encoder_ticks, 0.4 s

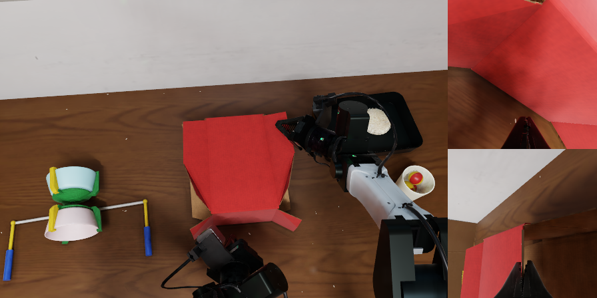R joints -2 110 70 8 -43 45, 509 -159 167, 66 65 -38, 2 -52 -86, 3. L joints -66 94 47 -8 -45 -90, 265 -27 102, 83 -6 -56, 34 -74 58, 0. Camera 69 3 896, 47 -3 -88, -8 -100 -1
2029,3300,2846,2143,1553,2558,3,1292,3119,2584,1954,1531,1022,0

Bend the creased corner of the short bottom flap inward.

2026,3309,2851,2153,1566,2568,0,1345,2881,2515,1833,1680,993,0
